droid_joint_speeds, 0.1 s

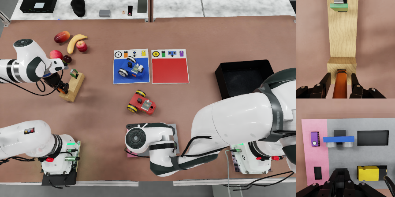R joints 80 27 9 -118 -8 145 91, -2 67 69, 0 -1 -100, 7 -100 1, 16. L joints 16 -12 -16 -162 0 141 16, 317 549 102, -17 5 -98, -25 -97 -1, 42. Camera -56 18 936, 36 1 -93, 0 -100 -2

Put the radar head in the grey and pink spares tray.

[0.00, 0.00, 0.00, 0.00, 0.00, 0.00, 0.00, 1.00, 0.00, 0.00, 0.00, 0.00, 0.00, 0.00, 0.00, 0.53]
